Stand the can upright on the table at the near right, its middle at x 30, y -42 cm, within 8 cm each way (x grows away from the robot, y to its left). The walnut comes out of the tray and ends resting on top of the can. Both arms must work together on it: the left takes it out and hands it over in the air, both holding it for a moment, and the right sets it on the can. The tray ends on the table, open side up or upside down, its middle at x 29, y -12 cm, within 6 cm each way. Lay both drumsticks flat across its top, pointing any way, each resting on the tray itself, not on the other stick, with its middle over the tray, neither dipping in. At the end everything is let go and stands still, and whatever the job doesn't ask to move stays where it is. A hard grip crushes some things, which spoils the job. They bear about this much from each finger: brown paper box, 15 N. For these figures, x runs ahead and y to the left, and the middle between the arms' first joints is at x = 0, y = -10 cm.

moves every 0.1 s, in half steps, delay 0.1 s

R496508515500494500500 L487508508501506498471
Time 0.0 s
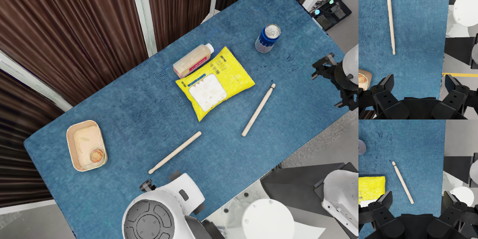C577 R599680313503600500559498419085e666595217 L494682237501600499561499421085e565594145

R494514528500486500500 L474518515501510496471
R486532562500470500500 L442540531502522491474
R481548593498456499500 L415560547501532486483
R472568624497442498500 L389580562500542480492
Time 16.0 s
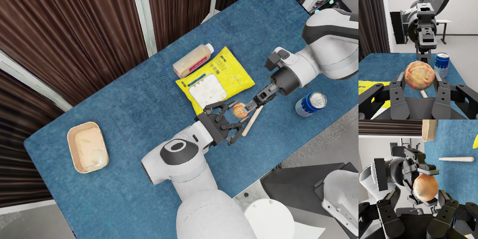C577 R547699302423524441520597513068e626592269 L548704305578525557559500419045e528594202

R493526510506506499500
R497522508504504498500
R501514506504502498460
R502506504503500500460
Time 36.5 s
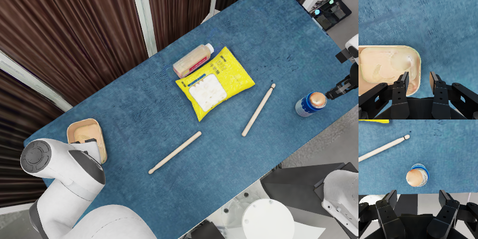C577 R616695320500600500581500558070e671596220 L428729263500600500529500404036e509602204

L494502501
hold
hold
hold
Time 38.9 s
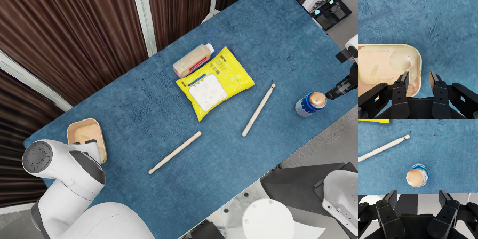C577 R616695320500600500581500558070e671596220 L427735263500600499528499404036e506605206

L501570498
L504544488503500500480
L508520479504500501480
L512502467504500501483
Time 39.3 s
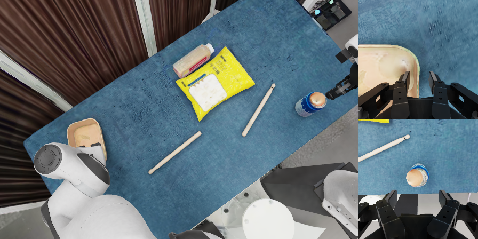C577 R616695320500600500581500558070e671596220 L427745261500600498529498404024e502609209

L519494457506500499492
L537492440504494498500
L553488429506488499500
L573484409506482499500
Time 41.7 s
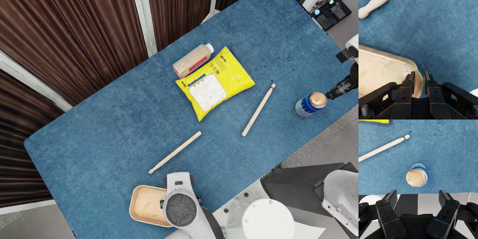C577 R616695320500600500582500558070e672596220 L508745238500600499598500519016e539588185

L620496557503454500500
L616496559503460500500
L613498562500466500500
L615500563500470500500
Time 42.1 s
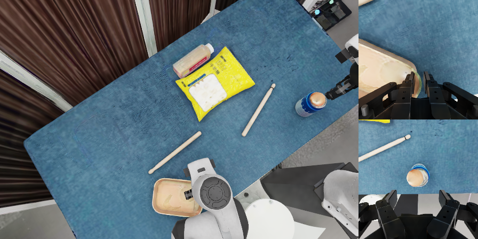C577 R616696320500600500581500559070e672596220 L526743249499600501593501537016e543588188

L617506564497474498500
L616508562497478498500
L615510563495482496500
L615512563495484496500
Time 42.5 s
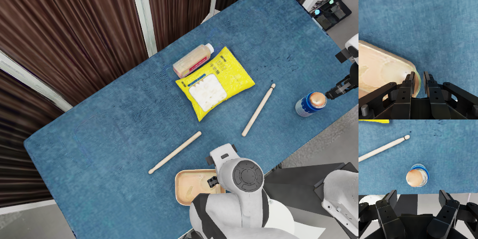C577 R616695320500600500581500558070e672596220 L543742260498600503589500546016e545589192

L614512565495486496500
L609514561494488498500
L604514558494490498500
L587514547494490498500
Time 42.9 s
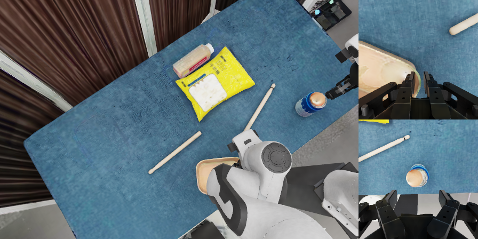C577 R616695320500600500581500558070e673596220 L560742271499600503586499551016e544591199

L569514539493492500500
R490500497500508500466 L548516529493494500500
R480500497500518500466 L536514522494494501500
R454500495500536500470 L520514510494494501520
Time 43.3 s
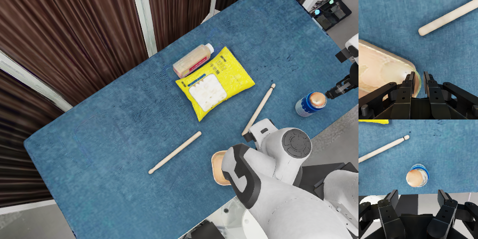C577 R615695320500600501583499555058e672596221 L570743277501600502585498553016e544594205

R430500497499554502478 L507512500494496501520
R404502498499570502487 L500490493493498502517
R392506502499580502500 L496468489495498504509
R385512504497586500500 L496426489496510502500
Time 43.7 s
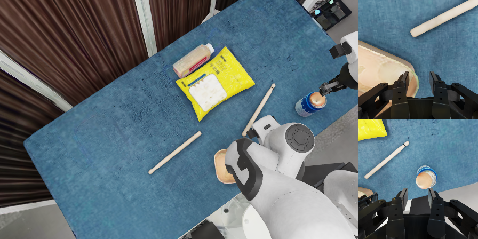C577 R605694319500600502596499527036e668594222 L572743279501600501584499554036e545594205

R384516506496588502500 L495386486496522502500
R390524508496590502500 L456384485498548503500
R397530508496592502500 L419396482502566504500
R407546511496588502500 L372438477502576504500
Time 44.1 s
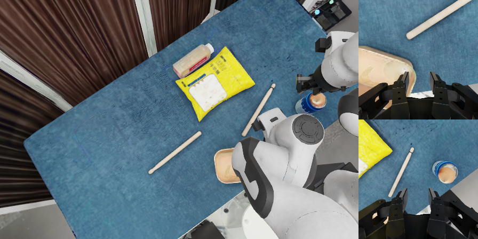C577 R590695317501600503598500482036e659590228 L570728281501600501593499536036e547591197

R416558512496584502500 L341478469499580502500
R429596512496558502500 L323506463496582502500
R436632512493534502500 L324520461496584499500
R456658509493518502500 L331522466496584499500
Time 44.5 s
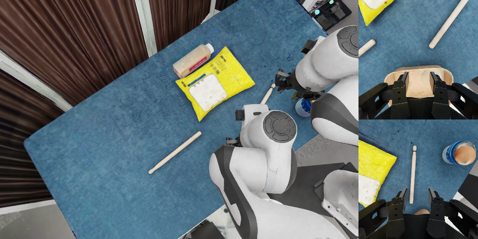C577 R579703318501600503588501452036e649588237 L545725280499600501600501495036e546589190

R474674508493510502500 L336520472498586499500
R491652506494506501500 L341520479498588499500
R499624504494504501500 L340524483500588500500
R500578507 L353524490498582499500
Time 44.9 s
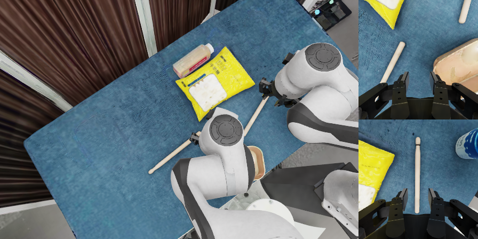C577 R576725318501600500586500449036e638587251 L519727277499600500588501453036e541589191

R500544507 L368524496500574497500
R500520507 L400520500500558497500
R498510509 L428518503500546500500
R498508509 L462514504500530500500
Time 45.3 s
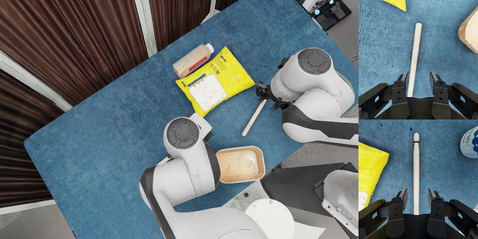C577 R576729318501600499586499449036e635588256 L500729277500600500570500428036e535590194

R500508507 L486510502500518500500
R501510506 L497508500500510500500
R502510504 L500506497500506500500
R500508503 L500506497
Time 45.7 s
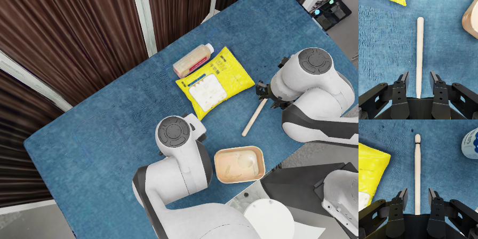C577 R576729319500600500585500448036e634588256 L499729277500600500565500424036e533591196

R500506500 L500506497
L500506497
L500504497
L500504497
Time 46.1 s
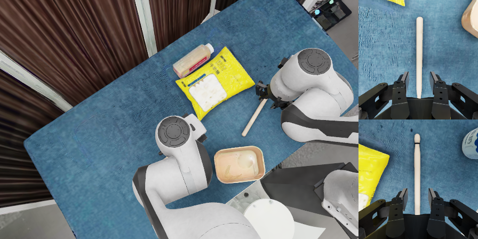C577 R576731318500600500585500448036e634588257 L499730277500600500564500423036e533591196

hold
hold
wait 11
R500514500 L500512500
R500530500 L500528500
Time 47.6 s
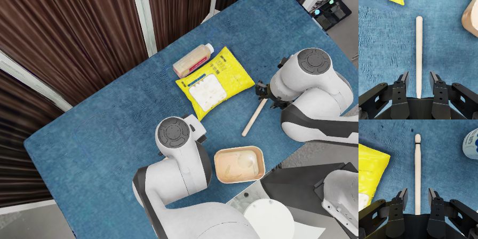C577 R575730319500600500586500448036e633588258 L499730277500600500564500423036e532591197

R498556499 L498554499
R497578500 L500576500
R498588499 L499586502
R500590497 L501588506
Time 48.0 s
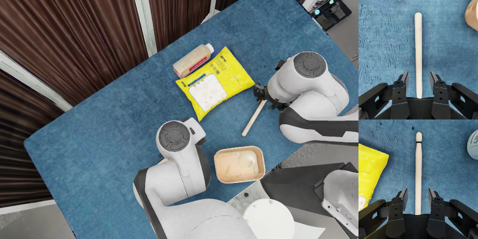C577 R575737318500600500586500449036e630590263 L498738276499600501562501422036e529593200

R500576500 L501574508
R499560504 L502558511
R498542506 L502540514
R494528508 L501526518
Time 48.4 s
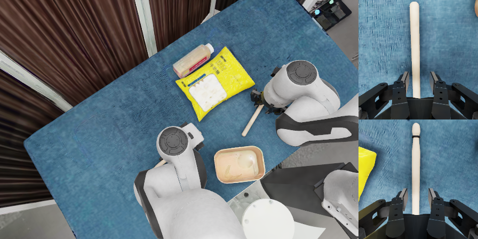C577 R576747318501600499586499449036e625593271 L498747275500600500562500422036e525597206

R494518505 L500514520
R494512505 L500508520
R495508504 L498506519
R495506504 L500506517
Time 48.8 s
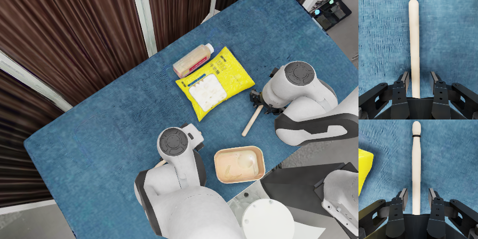C577 R576749318501600499586499449036e623594273 L498748275500600500562500422036e524598208

R496506505 L499506514
R498506503 L500506510
R498506503502500501464 L499504504498500499464
R497504500502500501464 L500502500498500499464
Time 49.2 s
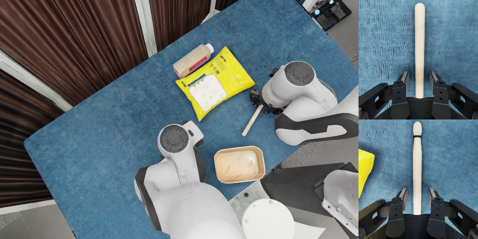C577 R575749318500600500586500448032e623594273 L498749277500600501564501423033e524598209

R497502500500500500468 L500498497498500499467
R500500500500500500477 L501496496498500499476
R500498500500500500485 L501494496498500499485
R500498500500500500486 L501496496498500499486
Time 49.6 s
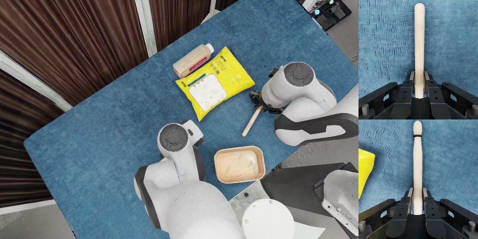C577 R575749319500600500586500448014e623595273 L498750278500600500564500423014e523599210

R500480500500500500486 L501496496500500500486
R500462500 L501496496500500500486
R501420496 L501496496
R502382487 L501496496
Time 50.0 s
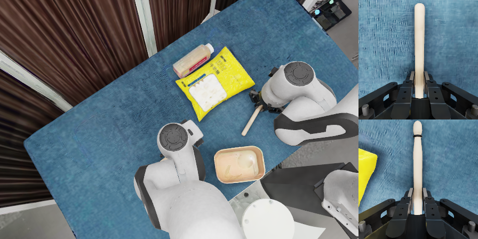C577 R574747319500600501585501448014e625593270 L498750278500600500564500423014e523599210

R495362454498486499490 L501496496
R488356419500472500490 L501496496
R482390374500454500490 L501496496
R481428338498442499490 L501496496
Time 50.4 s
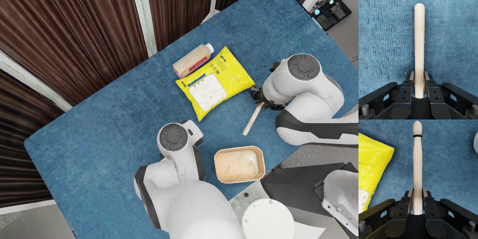C577 R569730314500600501590501456014e632589257 L498750277500600500564500423014e523599209

R485462319498436499490 L500496497
R486482318498434499490 L500496497
R488488326498436499490 L501498496
R489488334498438499490 L502498497
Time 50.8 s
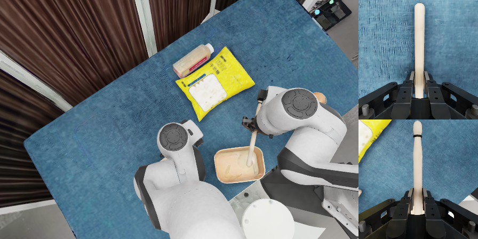C577 R562726287500600501599501487014e639587245 L498749277500600500564500423014e524598209

R495500366498448499490
R501512396498456499490
R510526440498472499490
R515538474498484499490
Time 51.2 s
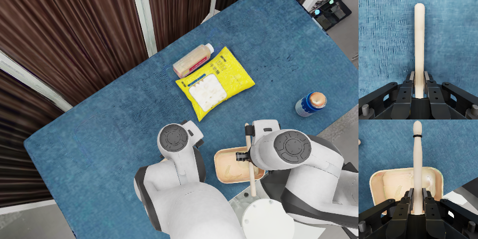C577 R559727269500600502599500511014e641587241 L498749277500600500564500423014e524598209

R515544494497492500490
R514546498
R512540501
R512530504
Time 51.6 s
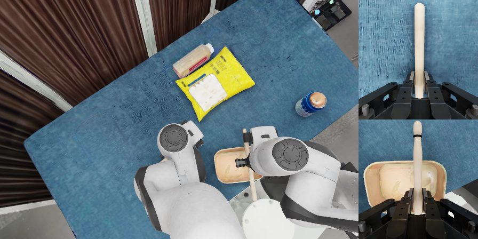C577 R559732267500600501599500512014e637587243 L498749277500600500564500423014e524598209

R511522506
R511516506
R510512507
R511510506
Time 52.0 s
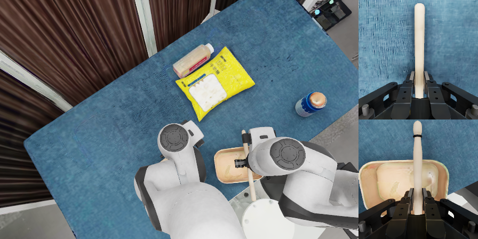C577 R559735267500600500599500513014e634587245 L498749277500600500564500423014e524598209

R511508506
R511506506
R511504506
R510504507
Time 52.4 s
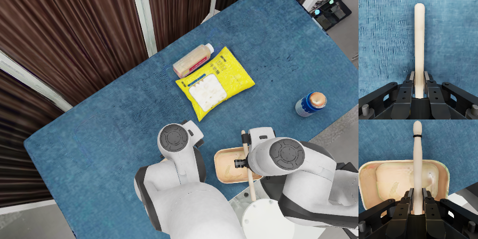C577 R559736267500600500599500513014e633587245 L498749277500600500564500423014e524598209

R511502506
R509502504
R508500503
hold
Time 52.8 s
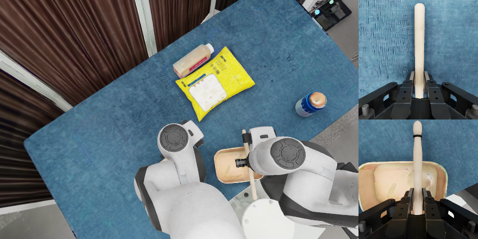C577 R560736268500600500599500514014e633588245 L498749277500600500564500423014e524598209

hold
hold
hold
hold
R503498500500500500522
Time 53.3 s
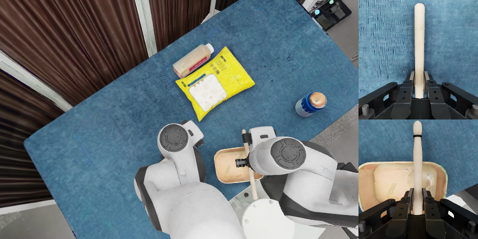C577 R561736268500600500599500514014e633587245 L498749277500600500564500423014e524598209

R503498500500500500522
R500498500500500500521 L499482502
R497496500500502500513 L499462502
R496478499500502500505 L504418498
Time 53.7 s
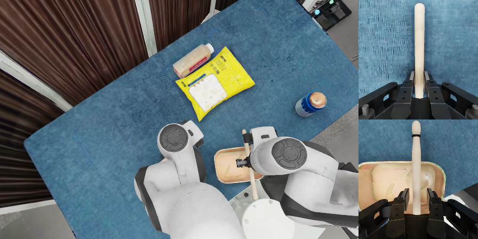C577 R561736268500600501599500515036e634587244 L498748278500600501564501423014e525597207

R496460499 L510378493
R507426508 L539366481497482500490
R518398516 L566368472497464500490
R548390543 L602404457496436502490
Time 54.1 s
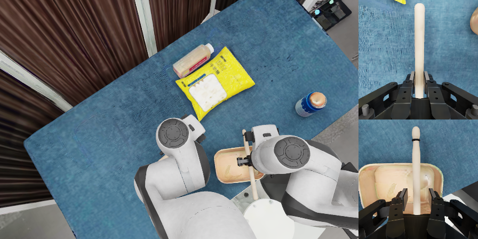C577 R562730270500600501599499514036e641587240 L501732279501600502568501427014e532592198

R572394564 L631440445496418502490
R594406578 L653470439496406502490
R610418587 L662486436494400501490
R615424590 L658492438496402502490
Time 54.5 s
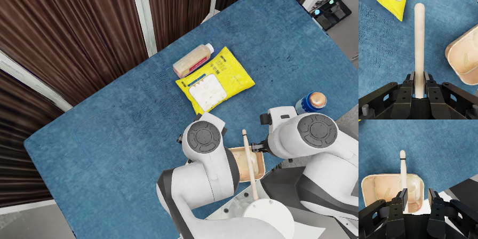C577 R572716282500600500599500513036e657589230 L521725274501600501593500462014e543588187

R615424593 L651490441496404502490
R610428590 L621498451498416503490
R605430586 L594508458498428503490
R587442567 L553524469499452502490
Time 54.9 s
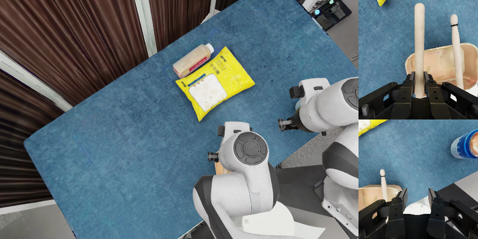C577 R589706297499600501599501513036e668594222 L542726268501600500600499504014e551587181

R567452550 L524536481499472502490
R538468529 L508542489500484500490
R519478514 L504546495500490500490
R509486504 L504542498499494502490
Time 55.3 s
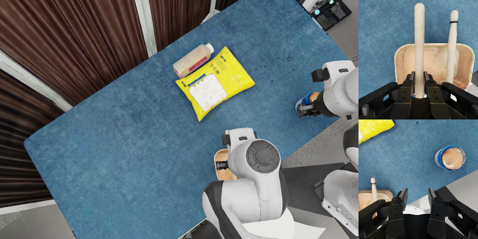C577 R596701303498600502599502513036e671597217 L545730265500600501599499514014e552587181

R506490502496498495500 L503536500
R506490502496498495500 L503528502
R505490504 L503522502
R502492504 L500516503
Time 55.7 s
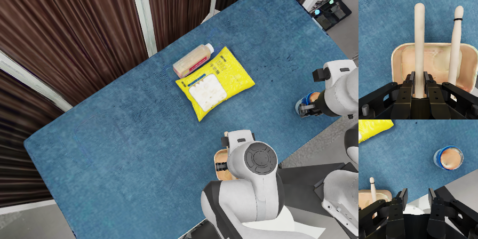C577 R597700303499600501599500514036e671597216 L545734265500600501599499515014e550588185

R500494503 L500514503
L500512503
R497502500 L500510503
R496504499 L500510503
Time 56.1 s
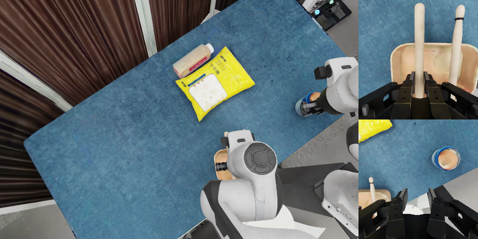C577 R597699304500600501599500514036e671597217 L545734265500600501599499515014e549588186

R497504498 L500508503
R497504498 L500508503499498502522
L502504504498498499522
L502502504498498499522
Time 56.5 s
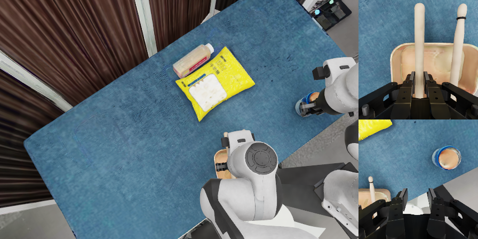C577 R597700303501600500599499515036e670596218 L545735265499600500599501516022e549588187

L502498504500500500514
L500480503500500500506
L499462502
L492424497
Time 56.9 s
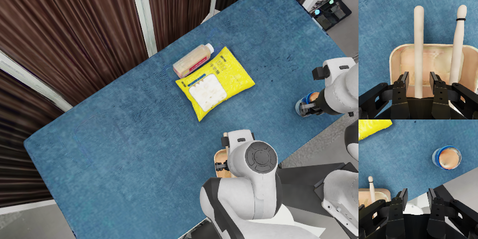C577 R597700303501600500599499515036e670596218 L546735266500600500599500516036e549588185

L484388491
L472362484
L464348478
L472368474
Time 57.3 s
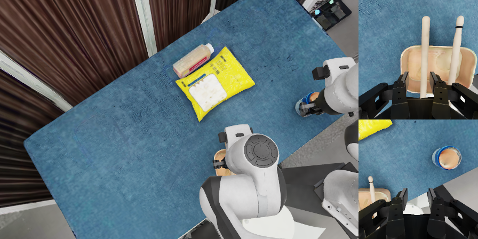C577 R597700303501600500599499515036e670596218 L540721266498600499598502518036e554588176

L483394472504504495500
L501434476502504494500
L514464478502506491500
L522482484500506490500
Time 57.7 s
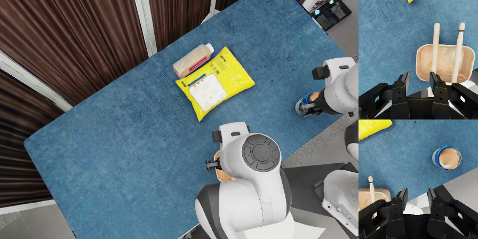C577 R597700303501600500599499515036e670596218 L535709265496600500598504518036e559588164

L525490484500506490500
L524492485500504490500
L524492485500504490500
L520490487500504493500
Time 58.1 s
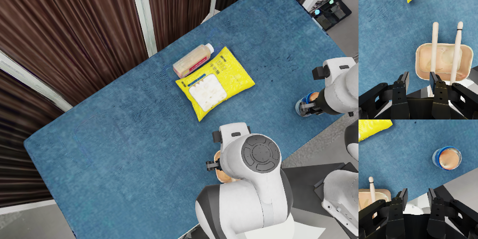C577 R597700303500600500599500514036e670596218 L537709264498600500598502517036e559589162

L513492490
L506494492
L500498493
L498502496
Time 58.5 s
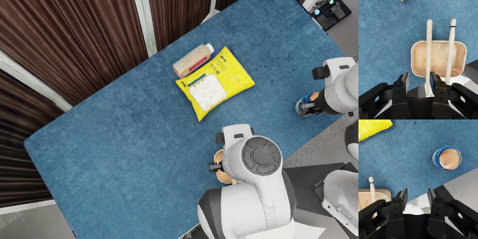C577 R597700303500600500599500514036e670596218 L538707263500600500599500516036e559589160

hold
hold
hold
L499502504
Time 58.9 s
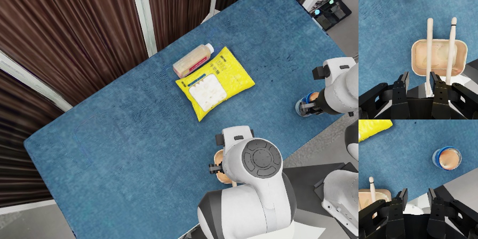C577 R597700303500600500599500514036e671596218 L538708262500600500599500516036e560589160

L499502504
L499502504
L499502504
L499502504
L499500504
L499502504
L499500504
L499500504
L499500504
L499500504
L499500504
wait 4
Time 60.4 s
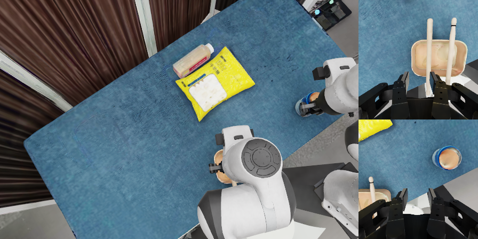C577 R597700303500600500599500514036e671596218 L538708263500600500599500516036e559589160

hold
hold
hold
hold
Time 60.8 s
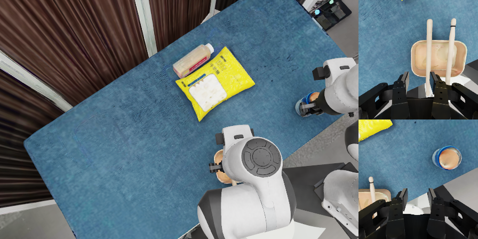C577 R597700303500600500599500514036e671596218 L538708263500600500599500516036e559589160

hold
